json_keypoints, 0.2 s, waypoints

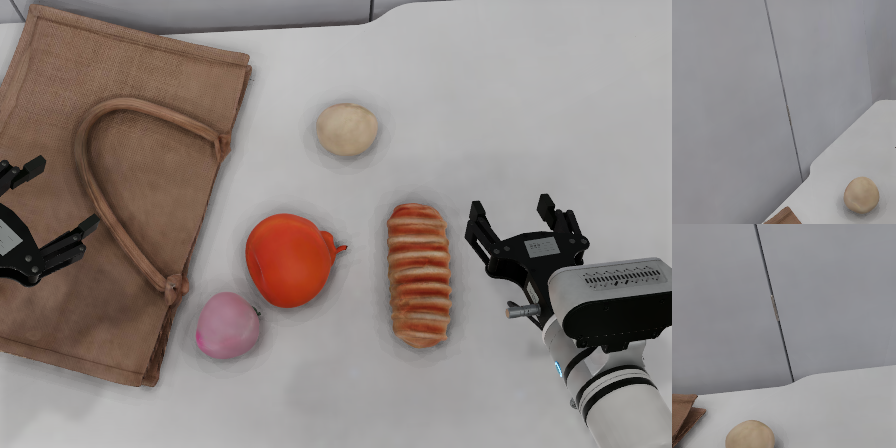R 407 -160 138, 86 16 -49, 9 -98 -17, 59. L 424 231 213, 64 -67 -37, -76 -63 -17, 59. Camera 159 19 932, 30 -2 -95, -7 -100 0
{"right": {"points": [304.0, -179.5, 197.1, 403.4, -121.3, 144.9, 410.4, -199.3, 131.7]}, "left": {"points": [346.6, 311.9, 257.9, 393.5, 206.4, 206.4, 453.6, 256.4, 219.9]}}

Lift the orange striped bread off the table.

{"right": {"points": [294.7, -153.1, 196.5, 382.7, -97.8, 124.5, 385.6, -176.1, 111.7]}, "left": {"points": [351.0, 305.8, 284.5, 376.4, 207.3, 209.4, 444.8, 243.3, 227.3]}}
